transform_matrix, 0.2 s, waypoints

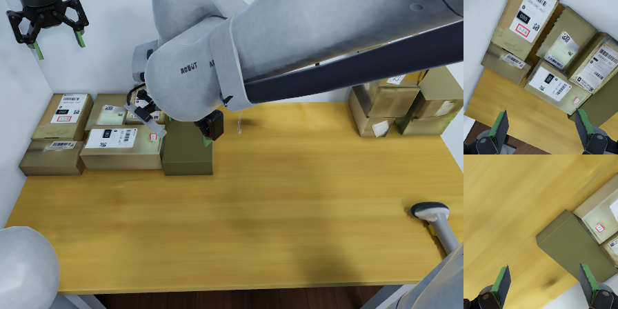R 378 60 230, 14 7 -99, 63 76 14, 88. L 575 360 294, -6 -1 -100, 57 -82 -3, 87. Camera -104 -6 716, 65 -3 -76, -3 -100 1
right matrix: -0.760 0.635 0.138 0.378 0.647 0.759 0.073 0.060 -0.059 0.145 -0.988 0.230; gripper: 0.088
left matrix: 0.818 0.572 -0.064 0.575 0.573 -0.819 -0.006 0.360 -0.056 -0.032 -0.998 0.294; gripper: 0.087

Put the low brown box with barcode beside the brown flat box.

right matrix: -0.762 0.634 0.131 0.372 0.645 0.761 0.072 0.056 -0.054 0.140 -0.989 0.227; gripper: 0.087
left matrix: 0.818 0.572 -0.064 0.576 0.573 -0.820 -0.007 0.360 -0.056 -0.031 -0.998 0.294
